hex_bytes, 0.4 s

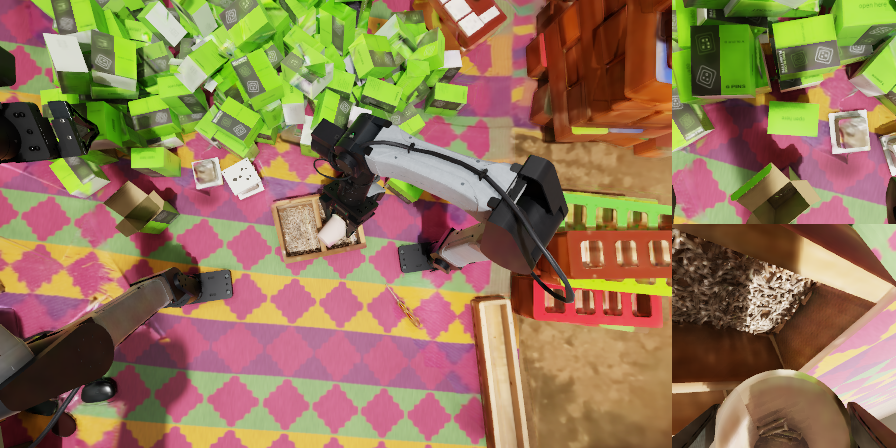R 55 624 58, -17 80 -58, 71 -31 -64, 56. L -384 428 172, -6 90 42, 99 0 14, 98. Camera 720, 7 99 9, 100 -7 0

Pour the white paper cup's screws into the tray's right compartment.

8448037C48CA55186E733800800800800800800000
